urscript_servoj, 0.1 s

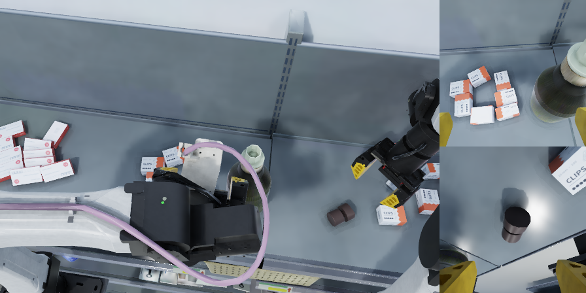R joints -8 102 82 -83 -13 33, 274 -312 115, -19 26 -95, -69 -73 -6, 62. L joints -79 92 85 -69 -52 -72, 188 19 232, 80 1 -60, -1 -100 -3, 94. Camera -75 -48 801, 50 7 -86, 14 -99 0
servoj([-0.1445, 1.7854, 1.4345, -1.4551, -0.2279, 0.5767]) # right
rq_move(87) # right
servoj([-1.3867, 1.6125, 1.4796, -1.2120, -0.9097, -1.2496]) # left
rq_move(0) # left

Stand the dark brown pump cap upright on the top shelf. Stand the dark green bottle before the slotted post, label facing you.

servoj([-0.1620, 1.8655, 1.4039, -1.4482, -0.2955, 0.6601]) # right
servoj([-1.4281, 1.7773, 1.6437, -1.3006, -1.0099, -1.3861]) # left
